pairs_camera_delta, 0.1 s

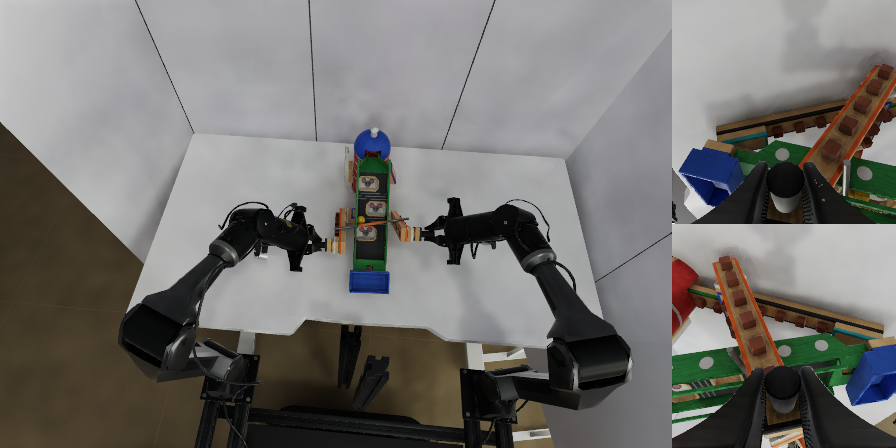R 219 24 924, -50 11 86, -5 99 -16, 18. L -49 48 940, 50 23 84, 5 -97 23, 17. Camera 993, 1 -49 -87

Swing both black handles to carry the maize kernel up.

R: position x=+1 y=-30 z=-2 rotation rx=+4.4 ry=+0.6 rz=-0.3 grip=-18 | L: position x=+0 y=-28 z=-8 rotation rx=+3.9 ry=-0.3 rz=-0.4 grip=-17
